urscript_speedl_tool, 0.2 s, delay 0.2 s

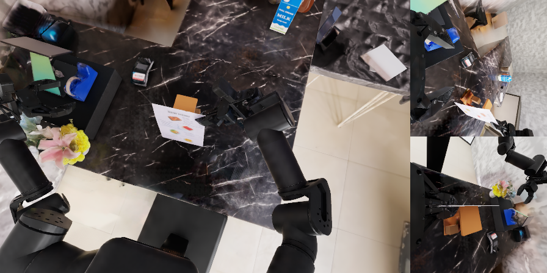R -22 776 249, -73 68 -2, 23 27 93, 2. L -502 742 345, 62 57 53, 64 1 -77, 103. Camera 1038, 0 97 23, 100 0 0

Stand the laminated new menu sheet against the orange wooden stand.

speedl(in_tool([0.001, 0.003, -0.001, 0.00, 0.00, 0.00]), a=5) # right
rq_move(176) # right
speedl(in_tool([0.000, 0.000, 0.000, 0.00, 0.00, 0.00]), a=5) # left
rq_move(0) # left
